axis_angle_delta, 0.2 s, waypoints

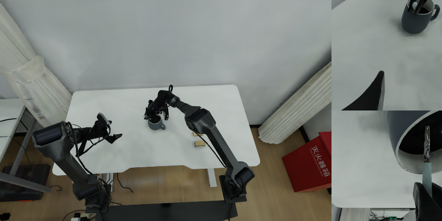R 413 91 109, -5 52 -85, -100 -8 1, 11. L 318 258 166, 45 -61 -66, -80 -60 1, 99. Camera -144 -4 1079, 52 -2 -85, -6 -100 -1

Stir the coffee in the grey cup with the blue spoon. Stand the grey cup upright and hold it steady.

right position: 0.0 0.0 0.0; rotation: 0.51 -0.27 -0.81 0.1; gripper: 5.1
left rotation: -0.60 0.54 0.59 0.1; gripper: 10.0
